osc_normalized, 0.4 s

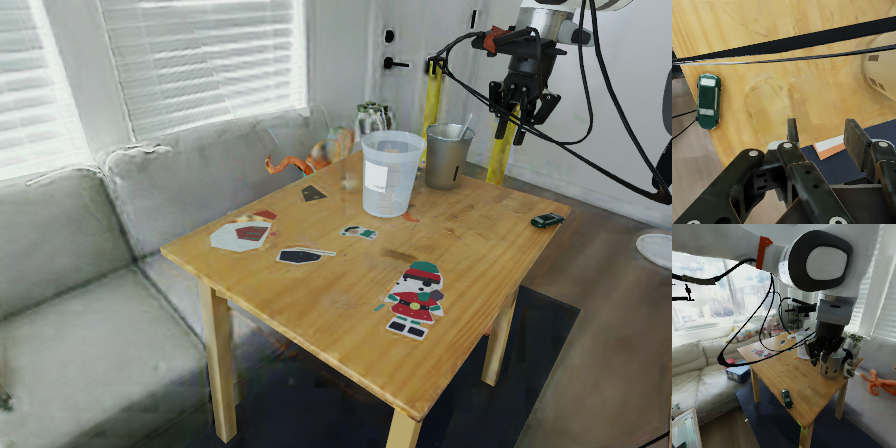R 495 -247 133, 4 16 -99, 92 -39 -2, 41. Camera 323 605 420, 48 -71 -52, -83 -56 0

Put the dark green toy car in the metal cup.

[-0.245, 0.010, -0.129, 0.278, -0.119, -0.067, 0.09]
